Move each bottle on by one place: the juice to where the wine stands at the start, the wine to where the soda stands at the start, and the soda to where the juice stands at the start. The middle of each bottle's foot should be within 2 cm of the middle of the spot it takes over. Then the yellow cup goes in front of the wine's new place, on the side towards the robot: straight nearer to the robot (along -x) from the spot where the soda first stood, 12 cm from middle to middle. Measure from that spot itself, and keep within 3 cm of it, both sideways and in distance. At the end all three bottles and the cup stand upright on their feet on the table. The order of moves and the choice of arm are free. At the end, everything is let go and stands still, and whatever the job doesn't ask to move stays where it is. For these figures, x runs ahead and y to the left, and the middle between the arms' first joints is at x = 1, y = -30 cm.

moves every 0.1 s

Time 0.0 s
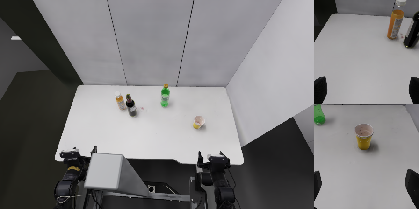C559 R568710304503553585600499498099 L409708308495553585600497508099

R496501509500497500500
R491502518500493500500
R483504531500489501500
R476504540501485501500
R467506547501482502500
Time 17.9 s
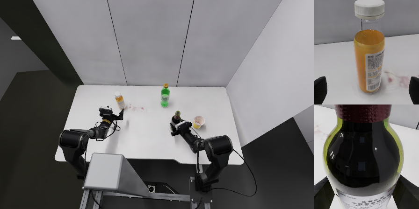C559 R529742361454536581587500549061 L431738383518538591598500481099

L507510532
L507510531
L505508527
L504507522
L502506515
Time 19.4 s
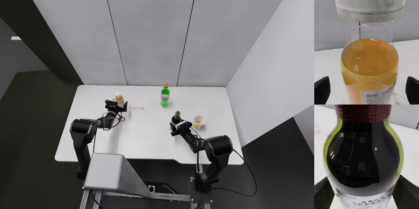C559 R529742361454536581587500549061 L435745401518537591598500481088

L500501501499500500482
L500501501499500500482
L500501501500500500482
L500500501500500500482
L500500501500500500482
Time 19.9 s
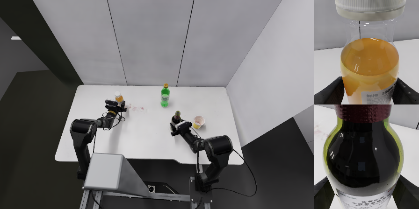C559 R529742361454536581587500549061 L435746401518537591598500481055

L500500501500500500482
L500500501500500500482
L500500501500500500491
L500500501500500500491
L500500501500500500491
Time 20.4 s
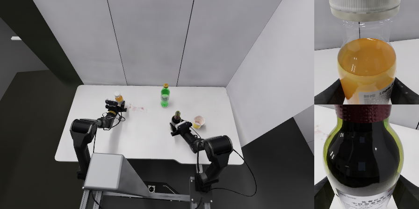C559 R529742361454536581587500549061 L435746401518537591598500481052

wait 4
L500492503503500500490
L501484505505500499490
L501471505505500499490
L502460505506500499490
L506454502506501499490
L510449501508502499490
L520456496508505499490
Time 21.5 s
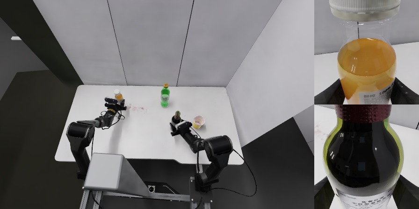C559 R529742361454536581587500549061 L436739401519539590598500480052

L528466492507507498490
L531473489507507498490
L530478487506507498490
L533481485506508499490
L535481484506509498490
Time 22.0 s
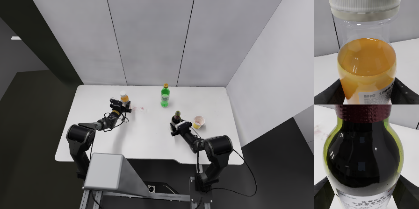C559 R529742361454536581587500549061 L448736395528539588595500469052

L531487486507508498490
L524492490507506498490
L515499496508503498490
L509504500507502498490
L504501501506500498490
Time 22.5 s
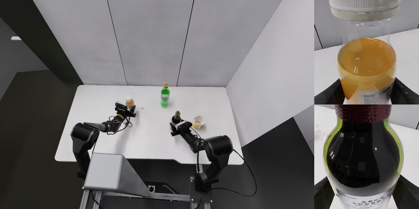C559 R529742361454536581587500549061 L456742391534539586593500463052

L502498502506500498490
L502495502506500498490
L502493502506500498490
L501493501505500498490
L501493500504500498490
